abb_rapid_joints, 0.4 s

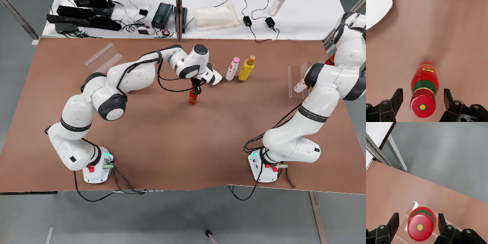R joints -21 38 -24 -67 4 123 29, 635 -1044 312, 15 -38 -91, -92 -38 0, 64. L joints -52 41 -8 -74 6 113 18, 408 -88 176, -1 0 -100, -98 -21 1, 63. Camera -205 0 1213, 35 -1 -94, 0 -100 1
T_ROB_R: MoveAbsJ [-20.9,38.2,-23.9,-67.3,4.0,123.1,29.5], vmax, fine, tool0;
T_ROB_R: g_MoveTo 63.9;
T_ROB_L: MoveAbsJ [-52.4,40.5,-7.7,-73.5,5.5,112.7,18.3], vmax, fine, tool0;
T_ROB_L: g_MoveTo 63.1;

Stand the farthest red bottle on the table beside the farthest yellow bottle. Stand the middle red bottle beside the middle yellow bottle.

T_ROB_R: MoveAbsJ [-20.4,36.9,-24.3,-68.1,3.5,122.0,30.1], vmax, fine, tool0;
T_ROB_R: g_MoveTo 0.2;
T_ROB_L: MoveAbsJ [-52.2,38.8,-7.8,-75.3,5.5,113.1,18.8], vmax, fine, tool0;
T_ROB_L: g_MoveTo 0.4;
